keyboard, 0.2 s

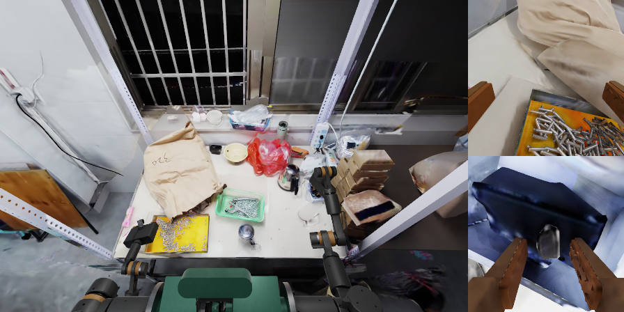R 469 1128 658, 1 99 17, 51 14 -85, 27. L -485 1078 469, -1 38 93, 96 -27 12, 72. Camera 1179, -2 76 64, 100 3 0

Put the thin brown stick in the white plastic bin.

R> r9 s4 x1
